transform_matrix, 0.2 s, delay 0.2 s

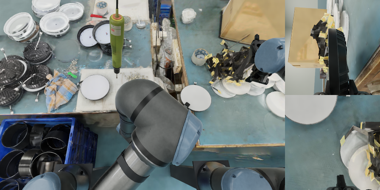R 384 -448 200, 0 0 -100, 94 -34 0, 0. L 325 -217 50, 70 -71 -12, -12 4 -99, 28. Camera 86 14 718, 41 -2 -91, -2 -100 1
right matrix: 0.341 0.940 -0.003 0.384 0.940 -0.341 -0.004 -0.448 -0.005 -0.002 -1.000 0.200; gripper: 0.000
left matrix: -0.707 -0.123 0.696 0.325 -0.705 0.042 -0.708 -0.217 0.058 -0.991 -0.116 0.050; gripper: 0.028

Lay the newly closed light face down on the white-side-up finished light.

right matrix: 0.342 0.940 -0.004 0.384 0.940 -0.342 -0.004 -0.448 -0.005 -0.003 -1.000 0.200
left matrix: -0.534 -0.599 0.597 0.272 -0.780 0.074 -0.622 -0.129 0.328 -0.798 -0.506 0.142; gripper: 0.000
